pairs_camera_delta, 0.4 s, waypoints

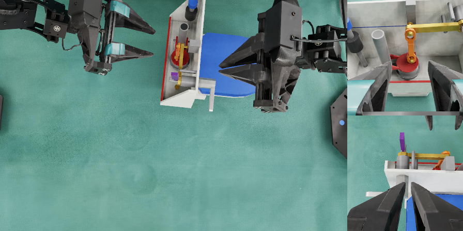R 87 -78 582, -81 4 59, 9 -98 20, 2. L -47 -137 652, 90 15 41, -8 98 -17, 40. Camera 801, 4 -20 -98

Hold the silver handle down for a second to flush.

R: position x=+0 y=+0 z=+0 grip=-1 | L: position x=-5 y=+2 z=+3 rotation rx=-0.4 ry=-0.5 rz=+0.1 grip=+1
